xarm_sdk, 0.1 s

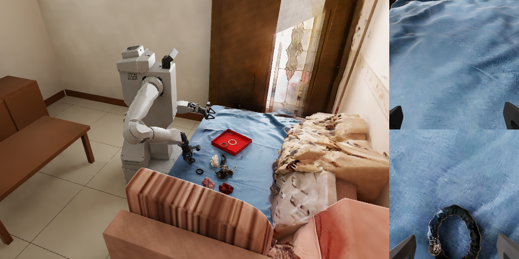R 317 -331 21, 32 2 -95, 8 -100 0, 73. L 445 244 73, 94 0 -34, -1 -100 -2, 89. Base. Camera 552 -1786 1302, -12 82 -56, 99 14 0
right.set_servo_cartesian([316.8, -330.8, 20.7, 179.8, -19.0, 4.4])
right.set_gripper_position(690)
left.set_servo_cartesian([444.6, 244.2, 73.4, -175.8, -70.3, -4.4])
left.set_gripper_position(844)
base.move(0.0, 0.0, 0.0)

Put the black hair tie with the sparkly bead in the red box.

right.set_servo_cartesian([318.4, -331.1, 17.9, 179.7, -19.1, 4.4])
right.set_gripper_position(635)
